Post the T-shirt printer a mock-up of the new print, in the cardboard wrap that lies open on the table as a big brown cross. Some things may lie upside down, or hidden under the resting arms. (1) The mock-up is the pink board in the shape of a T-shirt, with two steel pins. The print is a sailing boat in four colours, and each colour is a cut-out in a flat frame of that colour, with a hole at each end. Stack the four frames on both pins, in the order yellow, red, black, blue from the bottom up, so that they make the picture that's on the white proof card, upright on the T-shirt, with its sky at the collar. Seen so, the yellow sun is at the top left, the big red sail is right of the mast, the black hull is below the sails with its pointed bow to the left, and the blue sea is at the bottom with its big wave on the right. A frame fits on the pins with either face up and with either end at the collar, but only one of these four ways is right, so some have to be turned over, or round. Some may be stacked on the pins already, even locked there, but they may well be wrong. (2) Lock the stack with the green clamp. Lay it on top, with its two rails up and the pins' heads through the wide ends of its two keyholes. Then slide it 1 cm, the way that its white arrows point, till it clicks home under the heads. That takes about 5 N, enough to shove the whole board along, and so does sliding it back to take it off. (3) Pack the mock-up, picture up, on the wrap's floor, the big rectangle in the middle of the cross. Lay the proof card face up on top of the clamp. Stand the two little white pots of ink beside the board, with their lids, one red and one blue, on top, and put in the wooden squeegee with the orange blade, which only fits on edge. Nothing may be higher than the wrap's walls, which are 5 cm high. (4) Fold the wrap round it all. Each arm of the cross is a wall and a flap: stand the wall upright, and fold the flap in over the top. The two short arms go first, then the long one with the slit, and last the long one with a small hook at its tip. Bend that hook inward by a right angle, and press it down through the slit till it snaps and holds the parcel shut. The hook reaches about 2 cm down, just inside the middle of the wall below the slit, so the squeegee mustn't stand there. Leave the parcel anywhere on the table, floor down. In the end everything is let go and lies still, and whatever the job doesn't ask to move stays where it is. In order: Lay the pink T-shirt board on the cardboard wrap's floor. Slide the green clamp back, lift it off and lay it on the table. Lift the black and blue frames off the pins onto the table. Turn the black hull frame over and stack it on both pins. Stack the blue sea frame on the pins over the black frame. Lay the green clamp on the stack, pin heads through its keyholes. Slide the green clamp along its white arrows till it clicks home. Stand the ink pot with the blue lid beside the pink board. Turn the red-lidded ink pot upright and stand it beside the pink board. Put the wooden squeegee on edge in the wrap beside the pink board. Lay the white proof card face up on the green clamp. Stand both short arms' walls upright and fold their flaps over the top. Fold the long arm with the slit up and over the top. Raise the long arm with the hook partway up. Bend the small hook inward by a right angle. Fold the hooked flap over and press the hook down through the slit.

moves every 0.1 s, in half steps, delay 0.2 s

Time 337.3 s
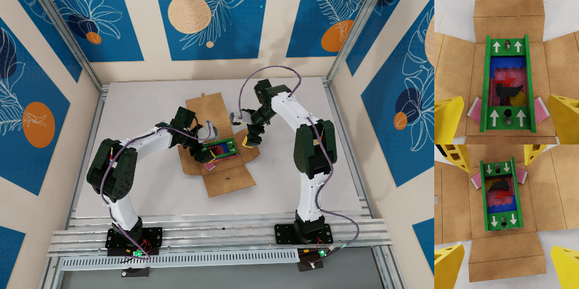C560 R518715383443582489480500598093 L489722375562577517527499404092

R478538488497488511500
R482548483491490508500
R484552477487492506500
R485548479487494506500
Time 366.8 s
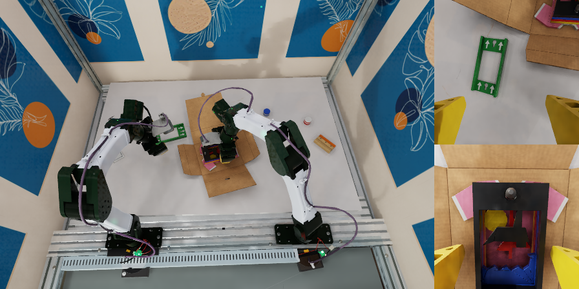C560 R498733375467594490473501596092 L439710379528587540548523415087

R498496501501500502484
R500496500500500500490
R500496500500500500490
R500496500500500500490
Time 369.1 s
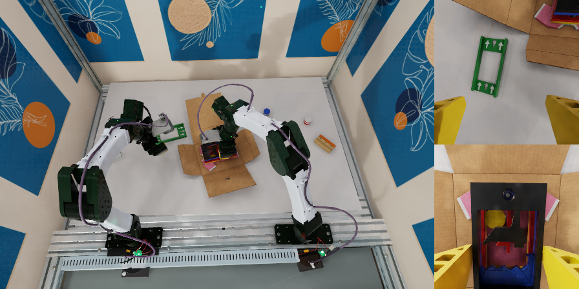C560 R497727376467594490473500596071 L439710379528587540548523415087

R534444498503512498490
R566462499506526499490
R570480499505528497490
R566490511510530496490 L529500498496504500500
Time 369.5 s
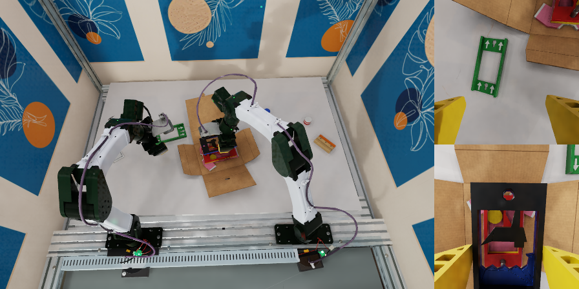C560 R500716376465594493476498597071 L439710379528587540548523415087

R555498520512528497490 L560502498492508498500
R559504520511530495490 L585502497489510497500
R546502521511524495490 L562502502490504499500
R546498525514526496490 L558504502487500501506
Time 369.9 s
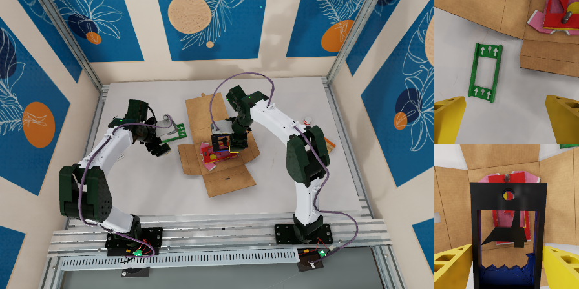C560 R511714375466594499490498599071 L448710378532587537542522412087

R550498523517528497490 L561506500485498502506
R563498522516532495490 L575508503482500502500
R550498523514526496490 L554510500486498504500
R548496529515526498490 L549510500484496505500
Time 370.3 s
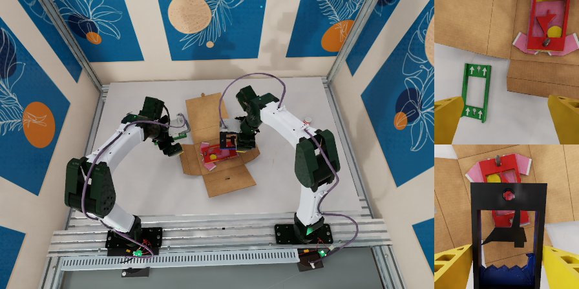C560 R517712376466594505500494600071 L458710378535588532538518409092

R552500527514526496490 L556510499484498508500
R561500523514530496490 L572508502484500508500
R550500523514526496490 L556512499486500508500
R548496524516526495490 L549514496485498509500
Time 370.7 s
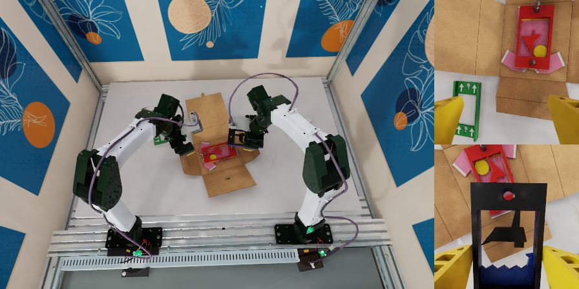C560 R525710378467594513512491599071 L470710378537589526534512407092

R551498525516528495490 L553514498485498509500
R563498527516532495490 L569512502485500509500
R551500525514526496490 L553514498487498510500
R551496525516526495490 L551516495486498511500
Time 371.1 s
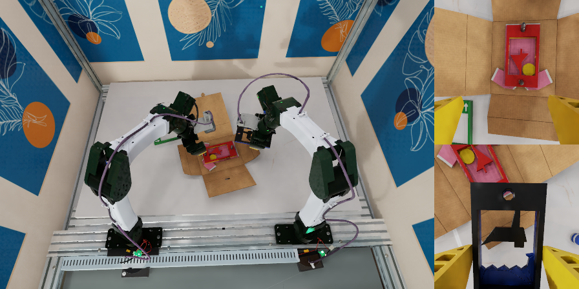C560 R534709379470593521526487596071 L483710377538590519529507405092

R554496526516528495490 L552516496485498514500
R560496524516530495490 L563516499485500514500
R554496526514526496490 L551520495487500513500
R544498525514524496490 L520538495490496514500
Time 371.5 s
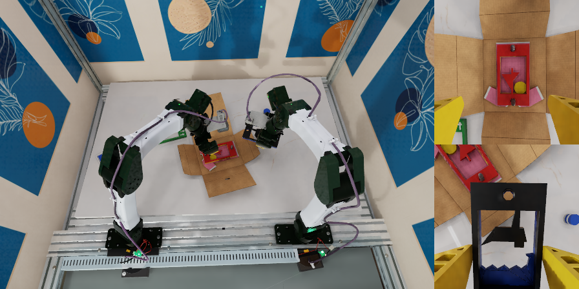C560 R542707380474592528537483591071 L495710377539591514526504403092

R538500524514520496490 L496552498491494512500
R537502522513520494490 L489558502494494513500
R535500523513518494490 L489564502494494513500
R531500523513516494490 L493560507495494510500
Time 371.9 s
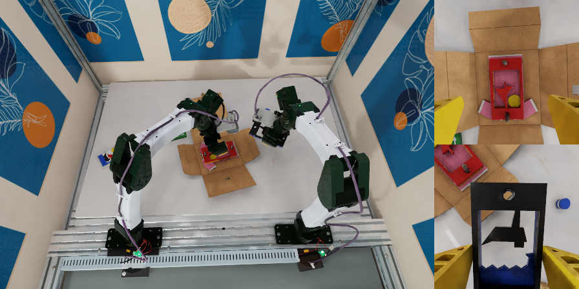C560 R547706381476592532544481588071 L499712375538592510524501403092

R527502521511514495490 L494552513498494508500
R524502520511514495490 L495548515500494507500
R524502520511514495490 L497546514500494507500
R524502520511514495490 L497548514500494507500
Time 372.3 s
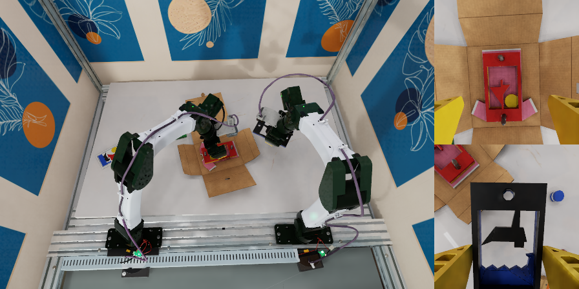C560 R551705381478591535549479585071 L499717375536593508524499403092

R524502520511512495490 L496546512500494507500
R519502519510510494490 L495542510500494507500
R514502519509508495490 L496534512500494507500
R512504519509508495490 L496530512500494507500
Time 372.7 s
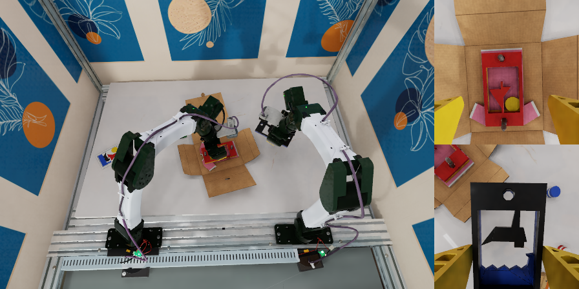C560 R553705382479591537552478583071 L499720375536593508524499403092

R511504517509506495490 L493530511498494508500
R511504517509506495490 L493530511498494508500
R511504517509506495490 L493530511498494508500
R509502515509506495490 L495522510500494507500
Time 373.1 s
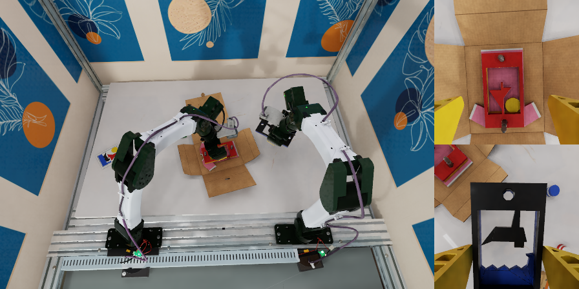C560 R553705382480591537552478582071 L499721375536593508525499403092

R506500513505504497490 L498508508503496505500
R503498508 L500498507
R500498504 L500496504
L501496502
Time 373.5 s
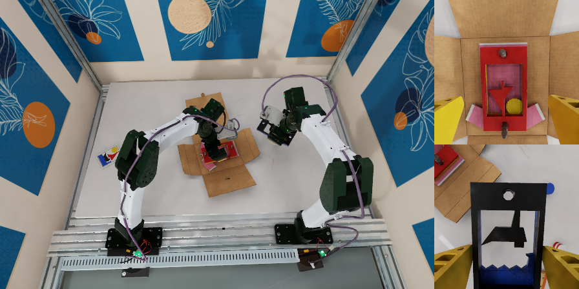C560 R554706384483590540554474580071 L498724376532594509527500404092

L503496501
L502496499
L502496499
L502496499
L502496499
L502496499
L502496499
L502496499
L502496499
R508516497491490501490 L502496499
R516530495483478499490 L502496499
R523546491474468500490 L502496499
R520556487468460501490
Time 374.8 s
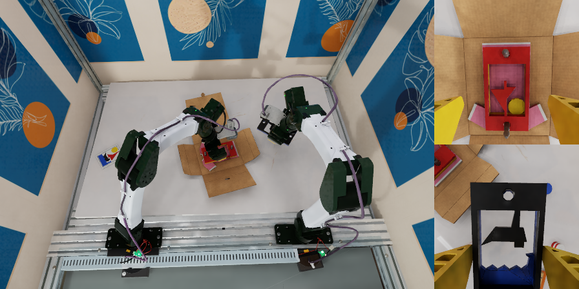C560 R556706384483590540553475581071 L498724376532594509527500404092

R515558482466456507490
R512554478467454511490
R510558475470454516490
R509562473470454521490
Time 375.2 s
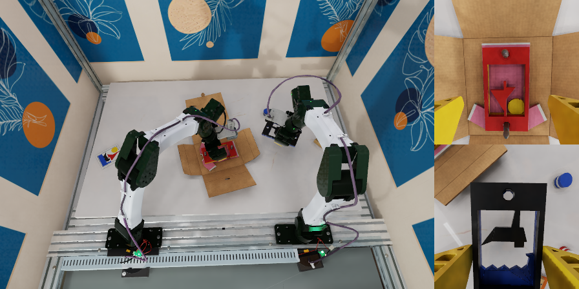C560 R561714384478595524540487591071 L498724376532594509527500404092

R499572472477464516490
R490572476483474515490
R485566479490482511490
R484564482492488510490
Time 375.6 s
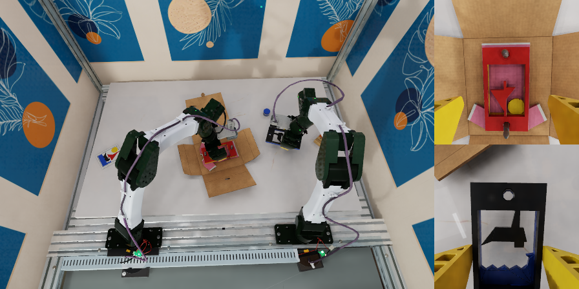C560 R565723384471595512527496596071 L498724376532594509527500404092

R488552484491492508490
R489548486491492508490
R488546484491494508490
R487548480491494508490
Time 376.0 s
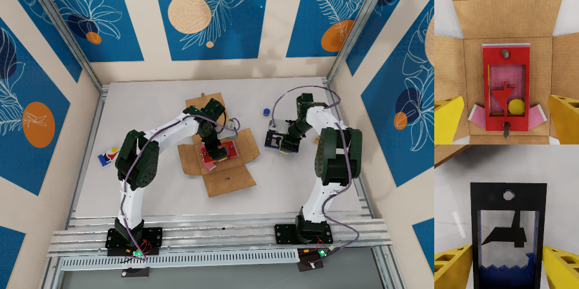C560 R564729383470595511525496597071 L498724376532594510527500404092

R487544480488494507490
R487540480488494507490
R488540481489494509490
R487542480491494508490
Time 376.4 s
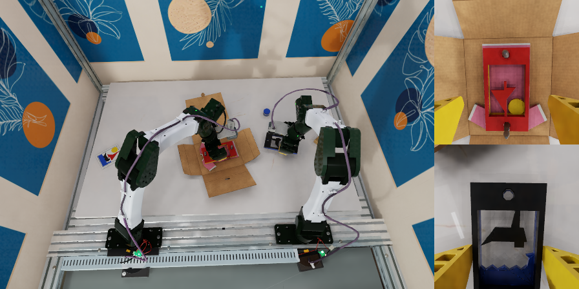C560 R564732384470595511525496597071 L498724376532594510527500404092

R488544477488494507490
R490540476488494507490
R488534477488494507490
R488528477488494507490
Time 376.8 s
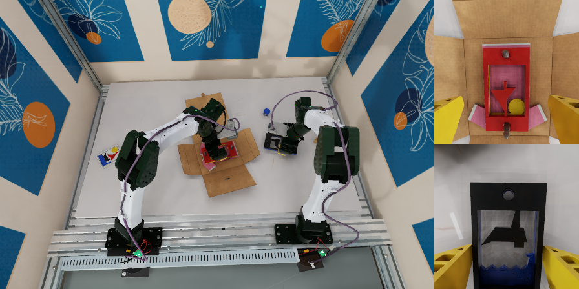C560 R564735384470595511525496597071 L498724376532594510527500404092

R490526476488494507490
R489526474488494507490
R489526474488494507490
R490524476488496507490
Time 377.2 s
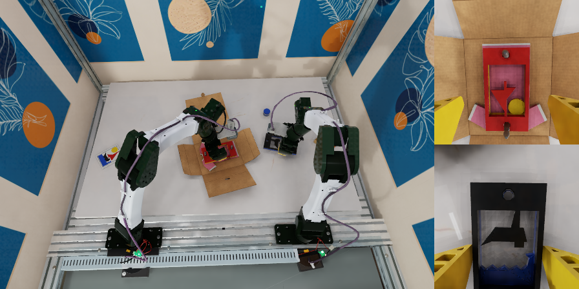C560 R564735384469594512524496597071 L498724376532594510527500404092

R492514484491498505490
R496504490
R499500491
R500500493
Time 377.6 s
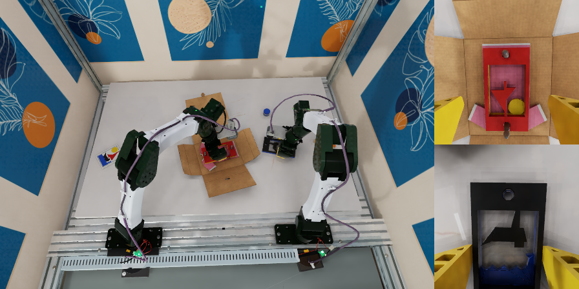C560 R563738382467594508522500597071 L498724376532594510527500404092

R500500493
R501500494
R501500494
hold
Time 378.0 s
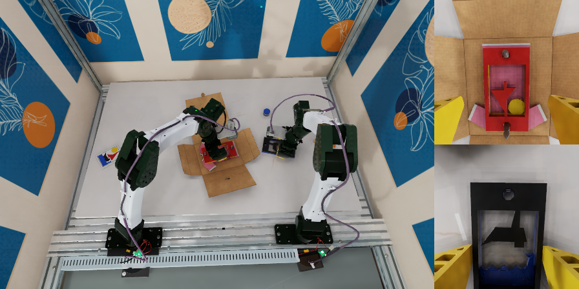C560 R562738382466594507522501597071 L498724376532594510527500404092

hold
hold
hold
R501500502502500499515
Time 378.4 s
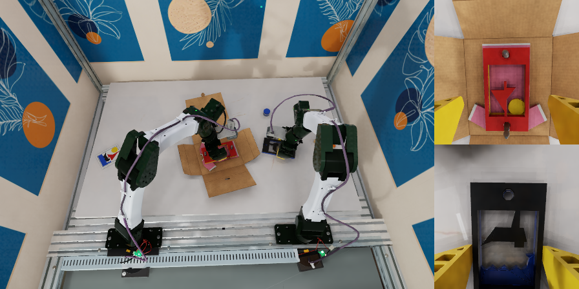C560 R562738381466594506522501597071 L498724376532594510527500404092

R500500500502500499515
R501500502502500499511
hold
R500496504
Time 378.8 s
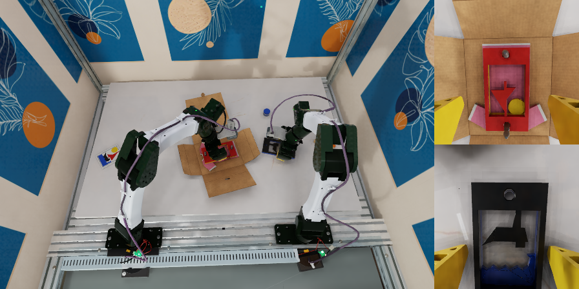C560 R562738381466594506522502597085 L498724376532594510527500404092

R500496504
R500494504
R500490504
R500490504
R500490504
R500492504
R500492504
R500492504
R500492504
R500492504
R500492504
R500492504
R500492504
R502494503
R501496502
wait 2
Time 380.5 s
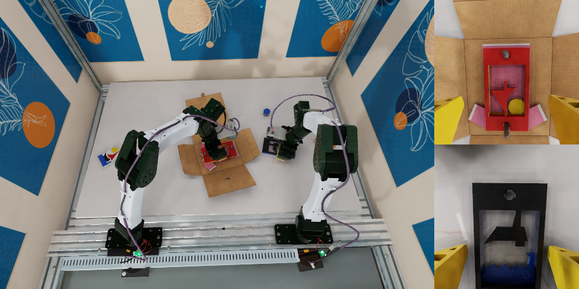C560 R562738381466594507522501597085 L498724376532594510527501404092

hold
R501498502500500500475
R501498502500500500475
R501498502500500500487
R501500502500500500490
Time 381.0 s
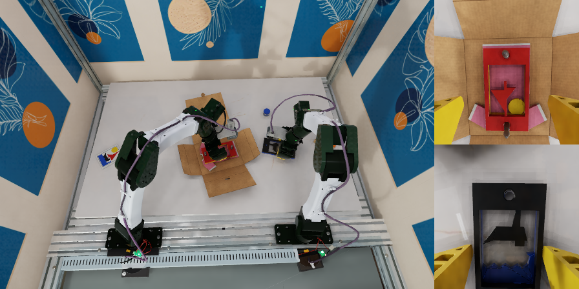C560 R562738381466594507522501597071 L498724376532594510527501404092

R501500502500500500490
R501500502500500500490
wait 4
R500480500
R500458500
R500438500
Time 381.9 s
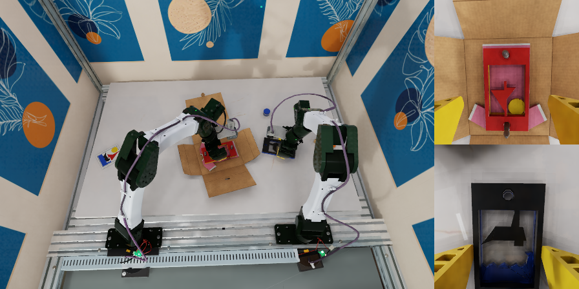C560 R562737381466594507522501597071 L498724376532594510527501404092

R501426497
R499448491
R499476487
R499498484493500500490
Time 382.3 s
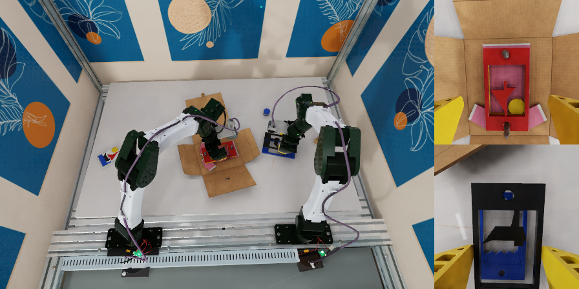C560 R563726383466594509522498597071 L498724376532594510527501404092

R500504488
R500504493
R500502496
hold
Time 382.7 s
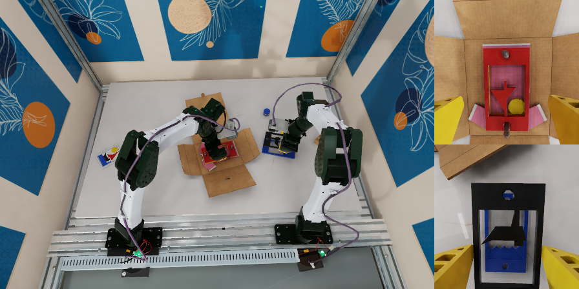C560 R562726382466594507522501597071 L498724376532594510527501404092

hold
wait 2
R481478500503512501490 L495494503496490490500
R463454502508526502490 L491488508496478482500
R466448502508528502490 L488488507496476482500
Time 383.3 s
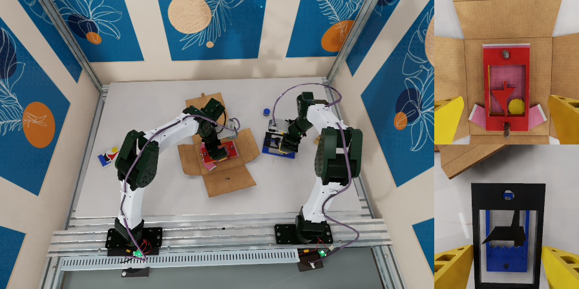C560 R563726381467594507523501597071 L498723376533594509527500404092

R452448502512536504490 L486490511494468475500
R447460502512544509490 L487494517494462471500
R443470502511552514490 L487494517491458466500
R439468512515554517490 L489488521491456463500
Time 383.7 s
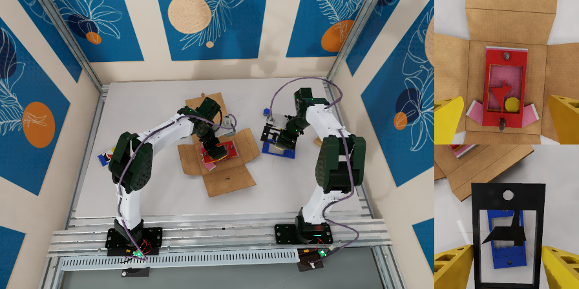C560 R558717381468593515535497594071 L497720376539591511536496407092

R441466522518556522490 L492482526494458459500
R442466524517558524490 L494480525493458458500
R443466526518556529490 L494480525492460456500
R442464529520556532490 L495478526489460455500
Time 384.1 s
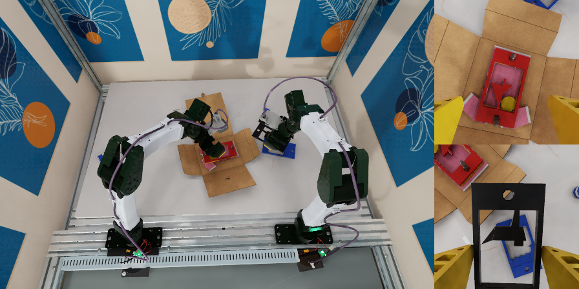C560 R548711379466590528558496581071 L494717376552584517554483418092

R442464529520554537490 L495476526488462454500
R441464530520552540490 L495474526488462454500
R440462532521550541490 L493472523488464454500
R441460534521548546490 L491470524488466451500
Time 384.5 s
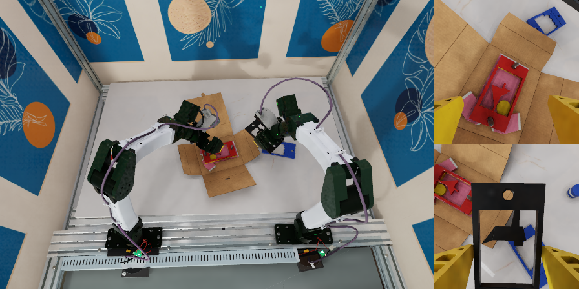C560 R540708379463584540576502564071 L492714378563574522564466431092

R440456532521544548490 L491468524487468449500
R443454533520544551490 L491466527487470449500
R440450532519540554490 L491464527486472450500
R440450532520538556490 L490462525485474448500
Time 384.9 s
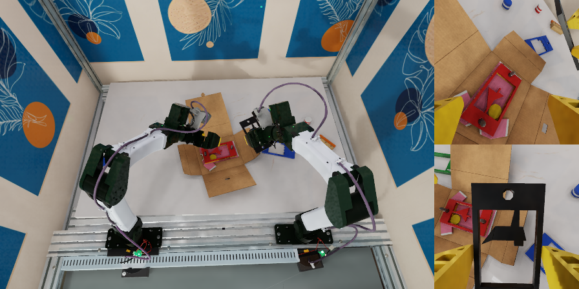C560 R532705379458575551587516548071 L490711379573563528565448445092

R441448530520536558490 L486460523485478448500
R441446530518534559490 L485460521484480447500
R442442529517532562490 L485456521484482447500
R442438529517530565490 L485454518484484447500
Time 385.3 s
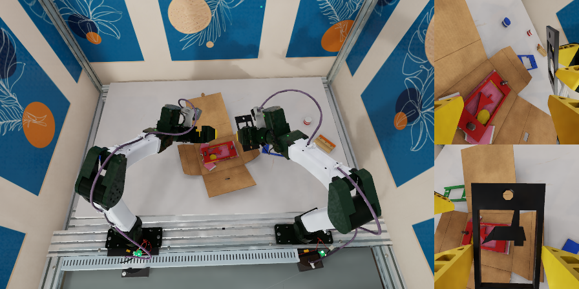C560 R524704380452565559588535533071 L488707381581549532558429460092

R443440526515528566490 L483450518484488447500
R444438523515524566490 L482448516484490447500
R444438523513522567490 L478448518484492447500
R445442522512520568490 L479452515481496446500
